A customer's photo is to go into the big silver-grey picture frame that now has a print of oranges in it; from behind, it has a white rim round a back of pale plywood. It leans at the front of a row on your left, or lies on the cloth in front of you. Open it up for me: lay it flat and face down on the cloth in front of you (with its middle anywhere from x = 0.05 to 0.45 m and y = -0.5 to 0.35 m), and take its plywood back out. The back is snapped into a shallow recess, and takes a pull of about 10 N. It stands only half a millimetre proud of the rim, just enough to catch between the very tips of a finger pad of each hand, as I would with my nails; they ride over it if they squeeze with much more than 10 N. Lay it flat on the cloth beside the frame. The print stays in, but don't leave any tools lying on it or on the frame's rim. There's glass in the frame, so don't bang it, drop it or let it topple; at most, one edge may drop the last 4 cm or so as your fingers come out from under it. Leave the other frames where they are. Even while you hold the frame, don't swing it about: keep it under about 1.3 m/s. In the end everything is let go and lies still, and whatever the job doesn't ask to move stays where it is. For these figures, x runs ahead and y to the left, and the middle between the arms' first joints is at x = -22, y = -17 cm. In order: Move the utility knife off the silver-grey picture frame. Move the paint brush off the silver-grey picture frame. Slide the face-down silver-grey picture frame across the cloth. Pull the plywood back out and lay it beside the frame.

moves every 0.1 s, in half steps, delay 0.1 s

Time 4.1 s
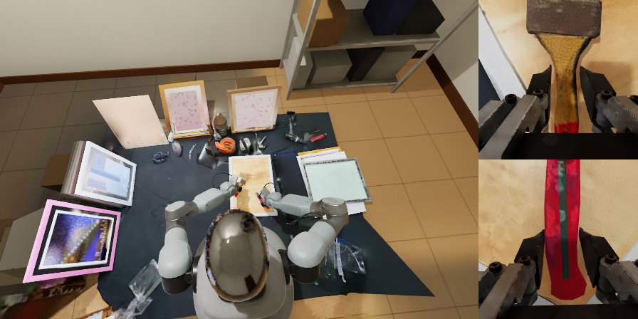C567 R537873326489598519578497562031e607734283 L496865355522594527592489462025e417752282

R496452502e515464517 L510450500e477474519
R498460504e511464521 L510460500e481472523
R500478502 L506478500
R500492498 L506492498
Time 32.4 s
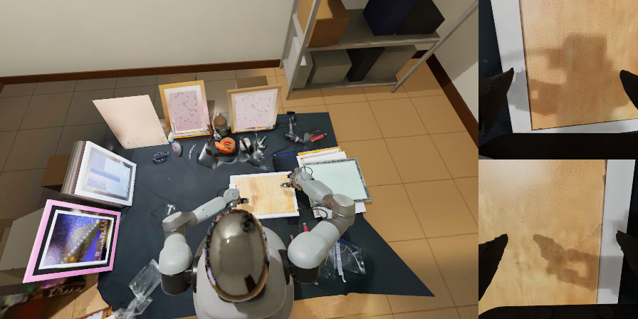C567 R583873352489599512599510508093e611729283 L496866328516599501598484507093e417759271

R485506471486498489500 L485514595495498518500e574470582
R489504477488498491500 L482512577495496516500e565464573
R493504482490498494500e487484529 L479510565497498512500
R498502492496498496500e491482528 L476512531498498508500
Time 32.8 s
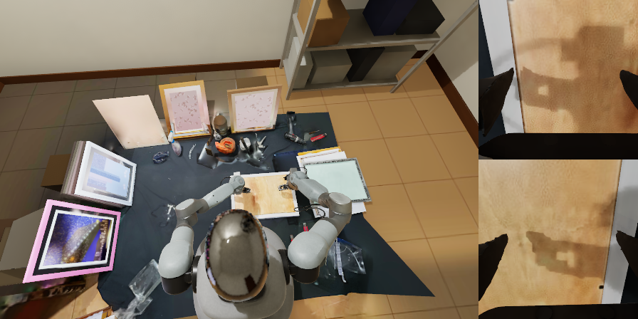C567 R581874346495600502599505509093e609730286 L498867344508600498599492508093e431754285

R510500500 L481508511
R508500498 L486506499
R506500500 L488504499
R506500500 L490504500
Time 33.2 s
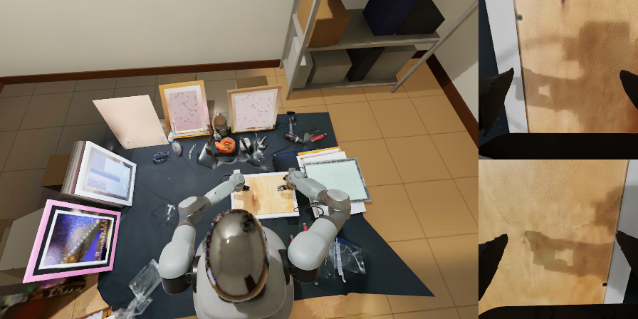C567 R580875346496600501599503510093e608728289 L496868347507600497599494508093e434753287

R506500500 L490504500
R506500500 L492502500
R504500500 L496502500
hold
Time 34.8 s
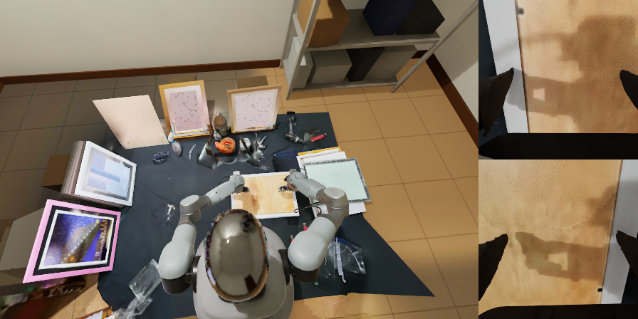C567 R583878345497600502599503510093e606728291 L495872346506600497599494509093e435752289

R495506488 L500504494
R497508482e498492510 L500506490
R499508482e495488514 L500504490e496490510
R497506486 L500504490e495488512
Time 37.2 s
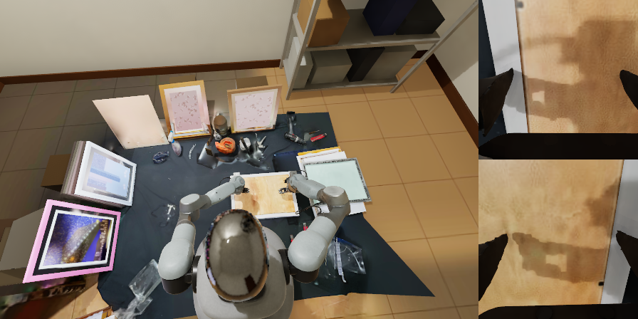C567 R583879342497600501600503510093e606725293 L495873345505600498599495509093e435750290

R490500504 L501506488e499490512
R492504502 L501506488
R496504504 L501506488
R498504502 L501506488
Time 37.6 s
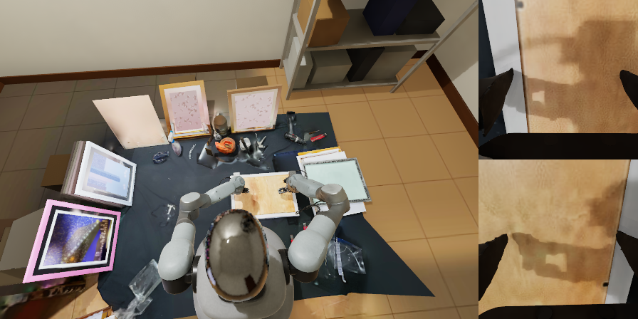C567 R582879342497600501599503510093e604724295 L495873345505600498599495509093e435749292

R498504500e487494515 L501506488
R498504500e485492517 L501506488
R498506500 L501506488
R498506500 L501506488
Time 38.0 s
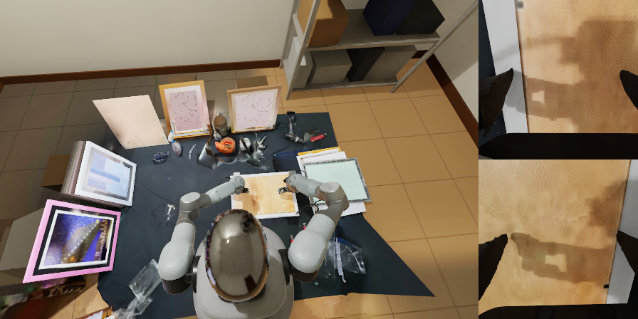C567 R582879343497600501599503510093e603723297 L495873345505600498599495509093e435748292

R498508502 L501506488e502492508
R498508502 L501506488e502492508
R496510500 L503506486
R494510496e485498513 L507504484
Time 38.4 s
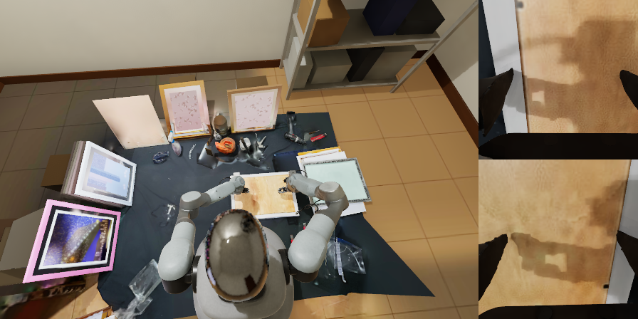C567 R582879343497600501599503510093e603723298 L495873345505600498599495509093e435747293

R490510494e485496515 L509504482
R490512492 L513504479
R486512489 L513504479
R484512489 L515504479
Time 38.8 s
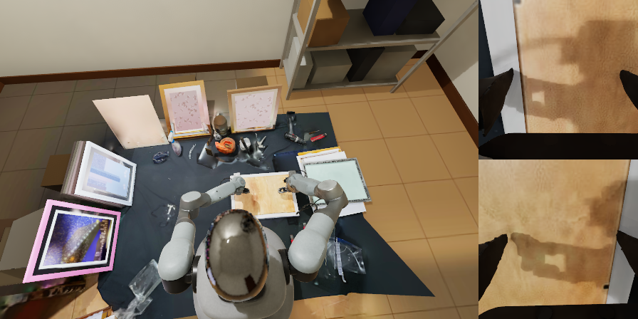C567 R582879343497600502600502509093e602722299 L496873344505600498599495509093e435748293

R485512487 L513504479
R483512487498500504500 L513504479
R481512487e488502509 L511504477
R481512487e485500511 L511502479
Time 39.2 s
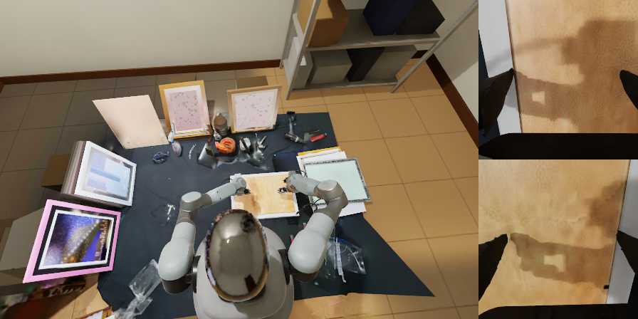C567 R582879343497600502600502508093e601721300 L497873342505600499599495510093e435748293

R479512485 L513502477
R479512485 L513502477
R475512485 L517502481498502496500
R473512483498498506500 L521500485498502494500
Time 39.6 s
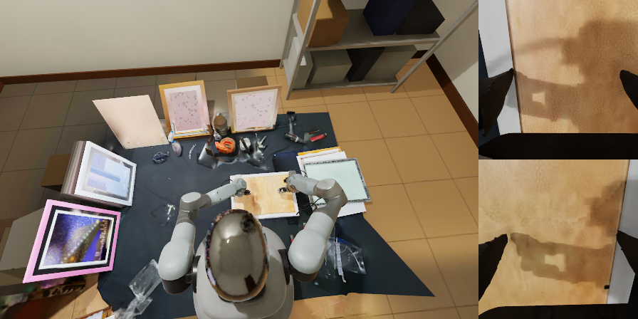C567 R582879343498600502600502508093e601721301 L497873341505600498599496510093e434748292

R471514483498498506500 L523498487498502494500
R469514482498498506500 L527498487498502494500
R467514482498498506500e485504511 L529496489498502494500
R465514480498498506500e483504511 L533496490498502494500
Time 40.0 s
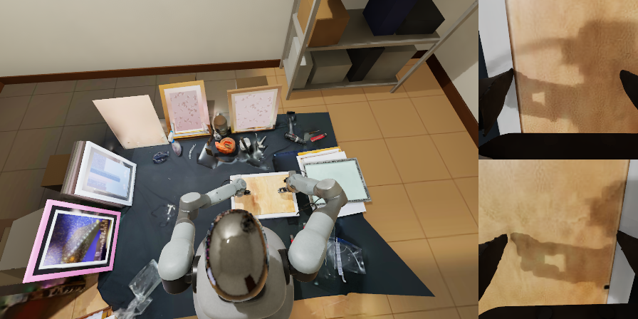C567 R582879343498600502600502508093e601721301 L497873341505600499599495509093e434748292

R465514480498496506500 L532494492498502494500
R465514480498496506500 L534492494498502492500
R465514480498498506500 L534490496498500492500
R465514480498498506500 L536488498498500492500
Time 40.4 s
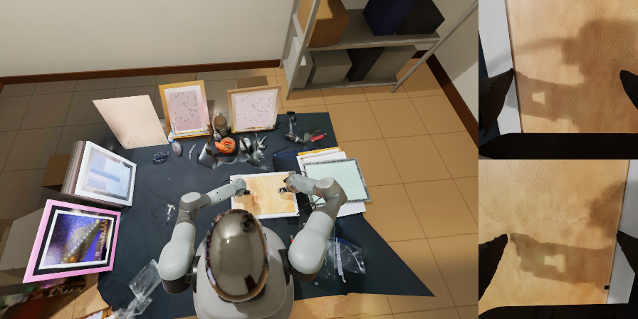C567 R582879343498600503600502509093e600720302 L497873341505600498599495509093e434748292

R465514480496498508500 L536486498498500494500
R465514480496498508500 L536486498498502494500
R465514480496498508500 L536484498498502492500
R465514480498498508500e484504509 L510488500
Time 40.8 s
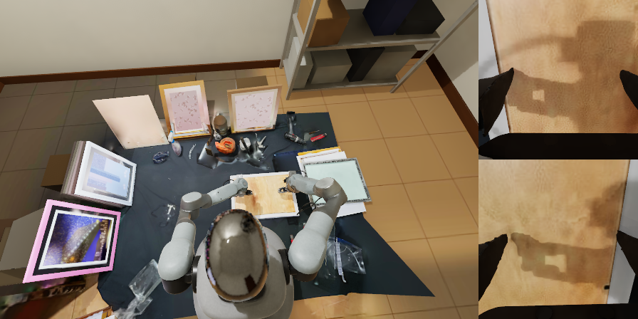C567 R582879343497600502600503509093e600719302 L503871340508600497599492509093e435748293

R465514480498498508500e483504511 L496492504
R467514480496496508500 L502490502e496490510
R467514480496498508500 L502486502e496488510
R467514480498498508500 L500486504
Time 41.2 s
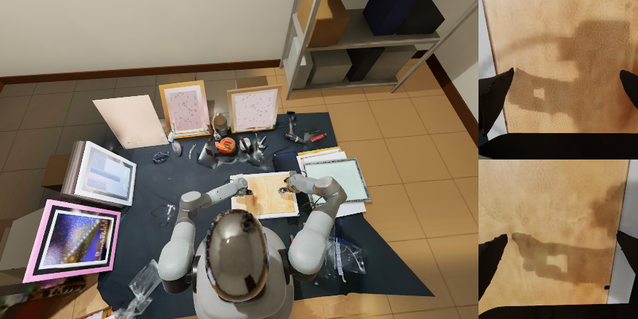C567 R582879343496600502600504509093e599719303 L502870340509600497599492509093e434747293

R467514480498498508500 L498484502
R467512480498498510500 L500482500
R469512482496498510500 L500480502
R469512482496498510500 L504478502
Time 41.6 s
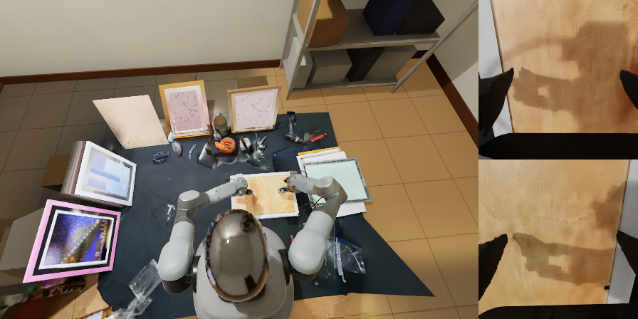C567 R582879343494600502599506509093e599719303 L501868340508600497599492509093e432746294

R469512482498498510500 L504478502
R471512483498498508500 L502478502
R471514483498498508500e486508507 L502486502
R471514483498498506500e486508507 L502492504
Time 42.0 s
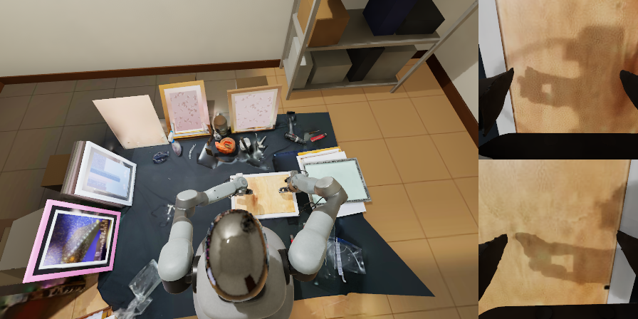C567 R581878343491600502599508509093e600718303 L501864340508600497599492509093e430745295

R471514481496498504500 L502496502
R471514483 L502496502
R471514483498498506500 L502496502
R471514481498498506500
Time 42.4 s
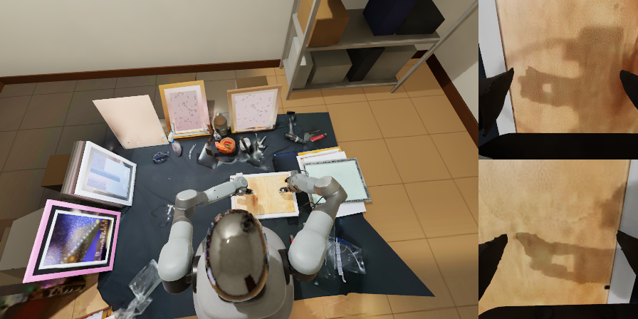C567 R581878343491600502599508509093e599718303 L502864340509600497599492509093e430745295

R471514481
R471514483496498504500
R471514483
R471514483
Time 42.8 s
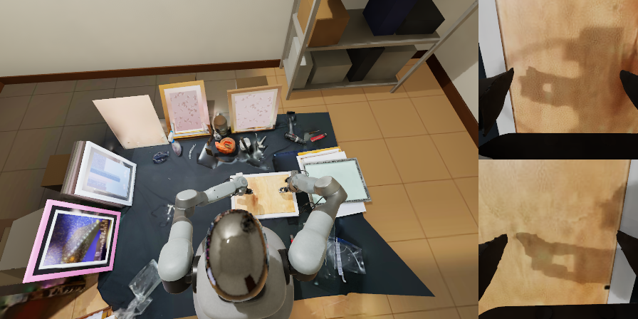C567 R581878343491600502599509509093e599718303 L502864340509600497599492509093e430745295

R471514483498498506500
R471514483498498506500
R471514483
R471514483
R471514483
R475512485498498504500 L490506510500500502500
R481510487498498502500 L481514519
R486508489498498500500 L475518527500500504500
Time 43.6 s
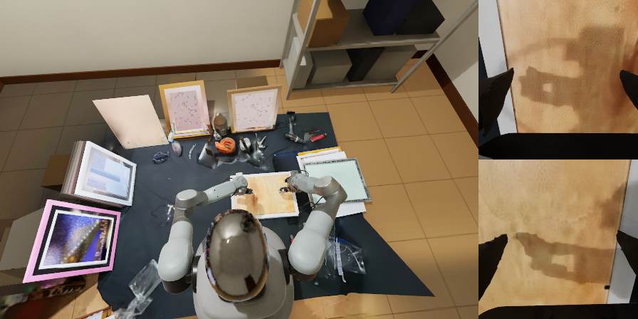C567 R581878343491600502599509509093e599718304 L501864342509600497599492509093e431745295

R490506492 L471520527
R496504496498498498500 L475520525
R500502498498498496500 L473522523502500504500
R498498498 L483520513
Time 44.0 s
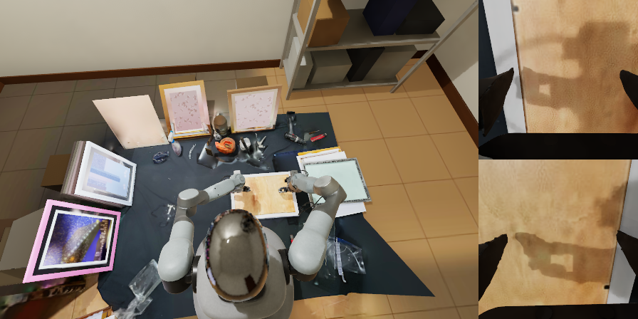C567 R581879343493600501599507510093e598718304 L496868347506600497599494509093e433745296

R498494500500500496500 L496518502
R496494504500500496500 L498518494
R494496510502500496500 L498518492
R494500508e485496513 L498514492
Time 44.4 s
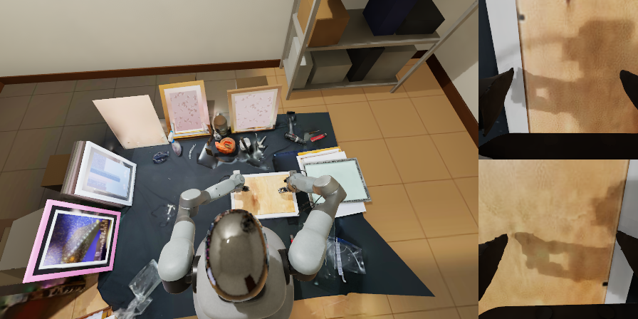C567 R582878343497600501599503509093e598717305 L495871347506600498599494509093e435745295

R490502502e485498511 L500510490
R496502498 L500510490
R498504498 L501510488
R496504496 L501508488
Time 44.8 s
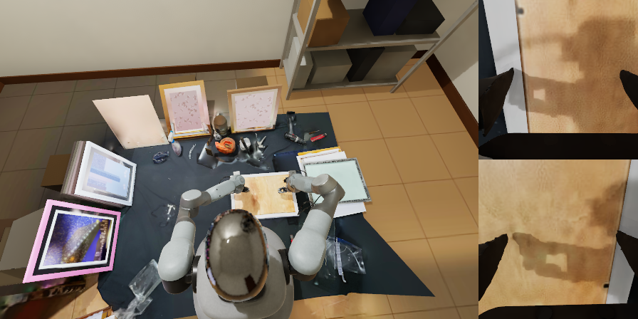C567 R581879343497600502599503510093e596717306 L495872345506600497599495509093e435746295

R496504494 L503508488
R496504494 L501508488
R498506492 L501510486
R498506492 L500506490
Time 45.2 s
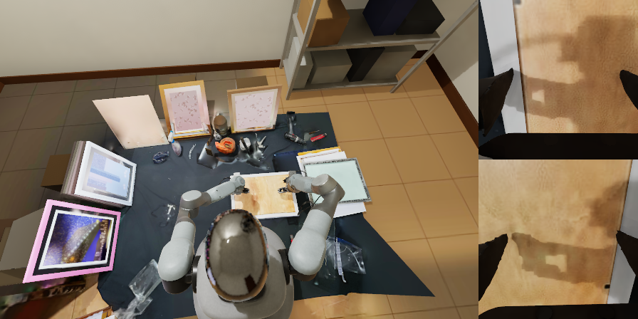C567 R581879343497600502599503510093e596717306 L496873344506600498599495509093e435746294

R498506492 L500506490
R498504492 L500506490
R498504492 L500506490
R498504492 L500506490
R498504492 L500506492
R498504492 L500506492
R498504492 L500506490
R498504492 L500506490
R498504492 L500506492
R498504492 L500506492
R498504492 L500506492
R498504492 L500506490
R500502496 L500506490
R500498500 L500506492
R500500500 L500506492
L500506492
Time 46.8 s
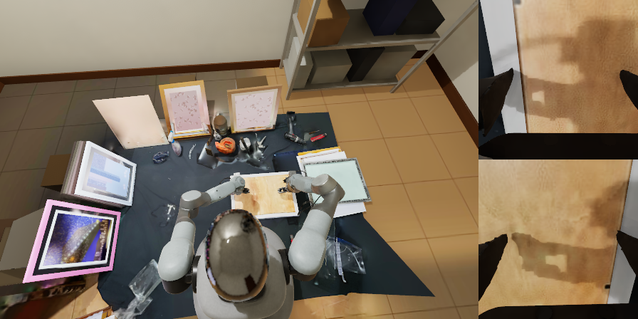C567 R581879343496600502599503510093e596717306 L496873344506600498599495509093e435747294

R500502500 L500506492
R500504500 L500506490
R500506500 L500506490
R500506498 L500506492
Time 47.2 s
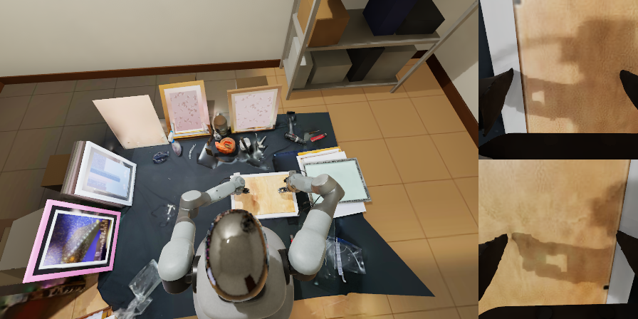C567 R582879343496600502599503509093e596717306 L496873344506600498599495509093e435747294

R500508498 L500506492
R500508498e486504507 L500506492
R500508498e488504507 L500506492
R500508498 L500506490
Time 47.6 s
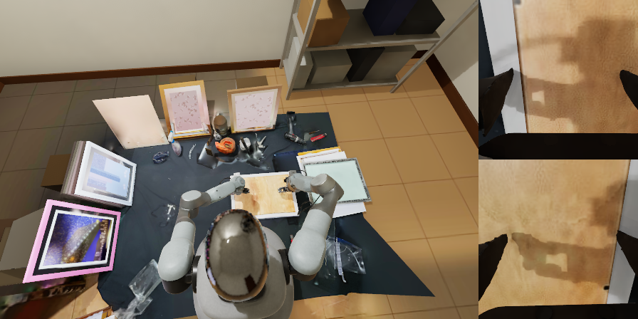C567 R582879343496600501600504509093e595717306 L496873344506600498599495509093e435747294

R500508498 L500506492
R500508498 L500506492
R498508498 L500506492
R498508498 L500506492
R500508498 L500506490
R500508498 L500506492
R500508498 L500506492
R498508498 L500506492
R498508498 L500506492
R500508498 L500506490
R500508498 L500506490
R500502498 L500506492
R500498498 L500506492
R498496498 L500506492
R496494498 L500506490
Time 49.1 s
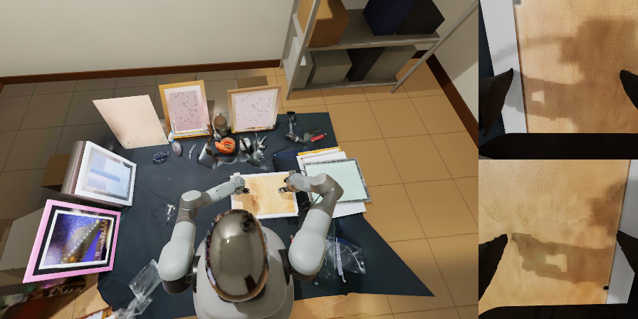C567 R582879343496600501599503510093e595717307 L496873344506600498599495509093e435747294

R494496500 L500506492
R496498502 L500506492
R496500502 L500506492
R498502504 L500506492
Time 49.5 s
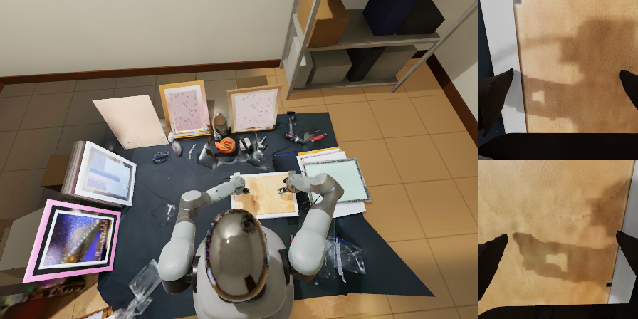C567 R581879342497600501599503510093e595717307 L496873344506600498599495509093e435747294

R498504504 L500506492
R498506504 L500506490
R496504502 L500506492
R496506502 L500506492
R496508502e486504507 L500506492
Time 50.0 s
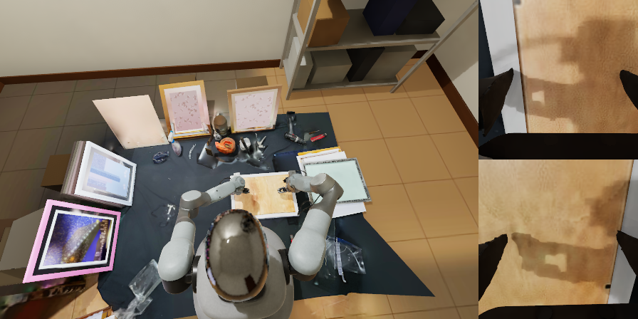C567 R581879343497600501599503510093e595717307 L496873344506600498599495509093e435747294

R496508502e486506507 L500506492
R498508500 L500506492
R496508500 L500506492
R496508500 L500506492
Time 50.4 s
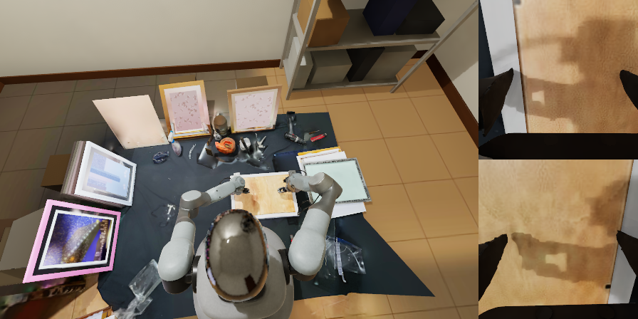C567 R581879343497600501600503509093e594716308 L496873344506600498599495509093e435747294

R496508502 L500506492
R496508502 L500506492
R496508500 L500506492
R496508500 L500506492
R496508502 L500506490
R496508502 L500506492
R496508500 L500506492
R496508500 L500506492
R496508502 L500506490
R496508502 L500506492
R496510502 L500506492
R496510502 L500506492
R496512502 L500506492
R498514502 L500506492
R498514502 L500506490
R496514502 L500506492
R496514502 L500506492
R498514502 L500506492
R498514502 L500506492
R496514502 L500506492
R496514502 L500506492
R498514502 L500506492
R498514502 L500506492
R496514502 L500506492
R496514502 L500506490
R498514502 L500506492
R498514502 L500506492
R496508502 L500506492
R496502502 L500506492
R496498500 L500506492
R496492500 L500506490
R492494498 L500506492
R494498500 L500506492
R496502502 L500506492
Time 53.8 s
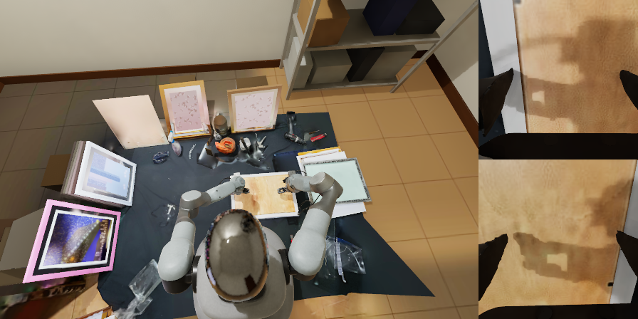C567 R580879342497600501599503510093e594716308 L496873344506600498599495509093e435747294

R498504504 L500506492
R498506504 L500506492
R496504502 L500506490
R496504502 L500506492
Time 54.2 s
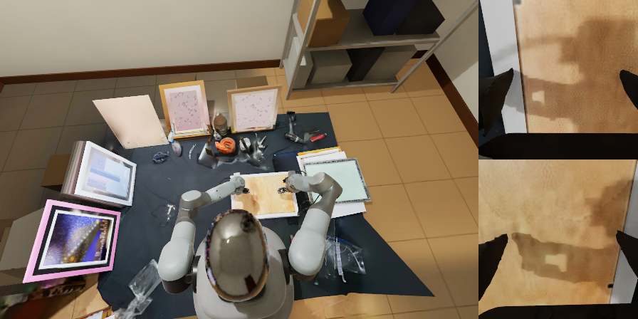C567 R581879343497600501599503510093e594716308 L496873344506600498599495509093e435747294

R496506502 L500506492
R496508502 L500506492
R496510504 L500506492
R496508502 L500506492
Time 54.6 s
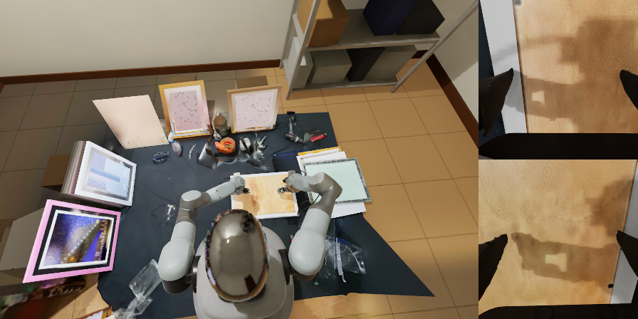C567 R581879343497600501599503510093e593716308 L496873344506600498599495509093e435747294

R496508502 L500506492
R496508502 L500506492
R496508502 L500506492
R496508502 L500506492
R496508502 L500506492
R496508502 L500506492
R496508502 L500506492
R496508502 L500506492
R496508502 L500506492
R496508502 L500506492
R496508502 L500506492
R496508502 L500506492
R498504502 L500502494
R498498500 L500498496
R500494502 L502494496
R502492504 L502492502
R506492510500500498500 L504492500500500498500
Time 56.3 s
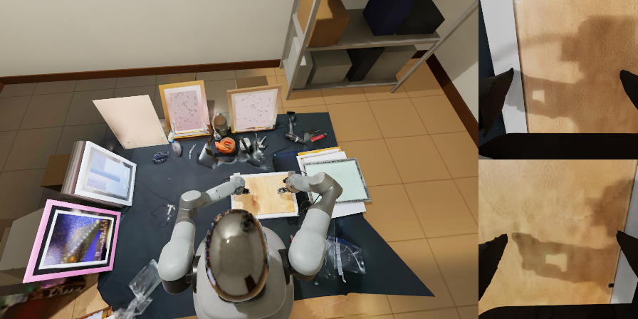C567 R581879343496600501599503510093e594716308 L496873343506600497599495509093e434746294

R507496514 L506494496
R509498518 L508496492
R507500518 L512498491500500496500
R506502510500500498500 L508498490
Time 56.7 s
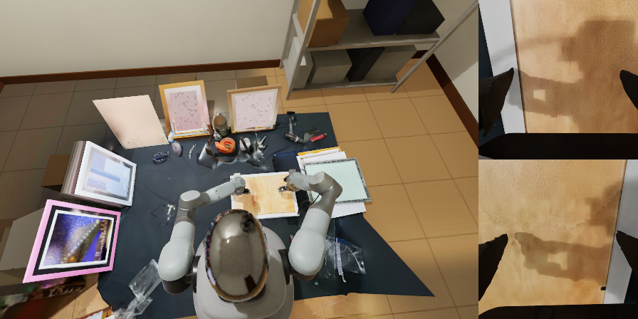C567 R582878345497600501600503509093e593716308 L497872342507600497599494509093e433746294

R504504504 L504500492
R500504498 L504502494
R500504494 L504502496
R500504492 L502502496
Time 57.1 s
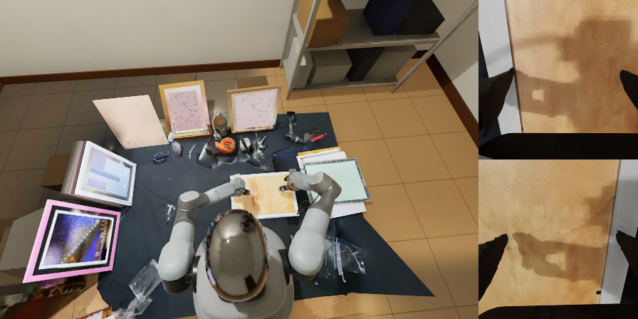C567 R583878346498600501600502510093e593717308 L497872341508600497599492509093e432747293

R500506490 L502504498
R500506490 L502504496
R500506490e494500504 L500504496
R502506490e494500504 L500504498
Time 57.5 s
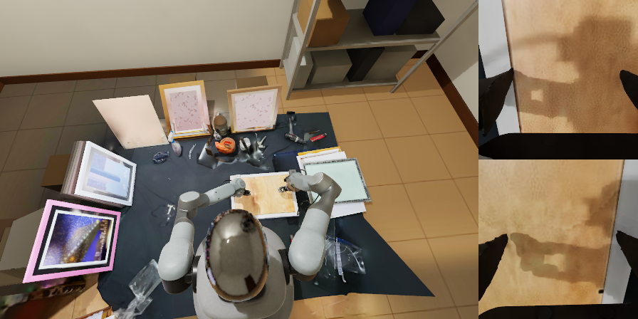C567 R583879345498600502600502509093e593717308 L498873340508600497599492509093e432747293

R503506486 L500506496
R503506486 L500504496
R503506488 L500504496
R503506488 L500504496
